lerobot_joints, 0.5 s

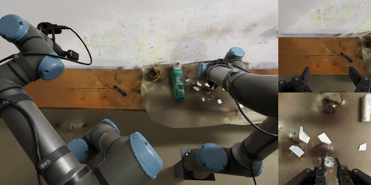R joints -94 -103 -118 -50 91 -1, 477 -466 55, 1 0 -100, -5 -100 0, 24. L joints -45 -54 -111 -86 71 41, 374 359 406, 47 -2 -88, 0 -100 3, 88. Camera -134 1 953, 52 3 -85, 3 -100 -1
{"right_j1.pos": -94.2, "right_j2.pos": -102.8, "right_j3.pos": -118.2, "right_j4.pos": -50.1, "right_j5.pos": 90.7, "right_j6.pos": -1.3, "right_grip.pos": 27, "left_j1.pos": -45.3, "left_j2.pos": -53.9, "left_j3.pos": -111.0, "left_j4.pos": -85.8, "left_j5.pos": 71.3, "left_j6.pos": 40.8, "left_grip.pos": 100}

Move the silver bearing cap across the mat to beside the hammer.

{"right_j1.pos": -96.4, "right_j2.pos": -121.5, "right_j3.pos": -96.9, "right_j4.pos": -52.9, "right_j5.pos": 90.6, "right_j6.pos": -3.6, "right_grip.pos": 0, "left_j1.pos": -45.3, "left_j2.pos": -53.9, "left_j3.pos": -111.0, "left_j4.pos": -85.8, "left_j5.pos": 71.3, "left_j6.pos": 40.8, "left_grip.pos": 100}
